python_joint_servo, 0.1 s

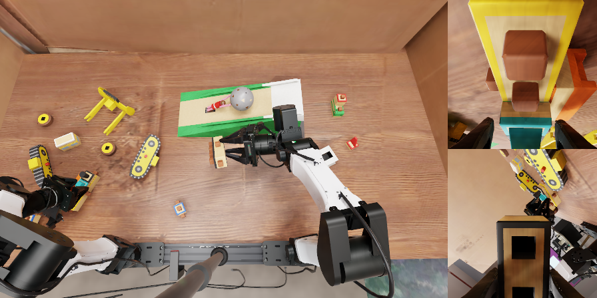R joints 10 89 50 -16 -73 80, 287 -35 189, 2 97 -24, -68 -16 -71, 31. L joints 58 92 49 -45 30 -94, 207 426 53, 46 -24 -86, 47 88 0, 43. Camera 53 -33 850, 33 0 -95, -1 -100 0
right.servo_j([0.176, 1.547, 0.864, -0.271, -1.276, 1.402])
right.gripper.move(0.031)
left.servo_j([1.016, 1.609, 0.862, -0.791, 0.525, -1.637])
left.gripper.move(0.043)

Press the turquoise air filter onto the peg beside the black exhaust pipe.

right.gripper.move(0.000)
left.servo_j([1.055, 1.567, 0.935, -0.875, 0.530, -1.595])
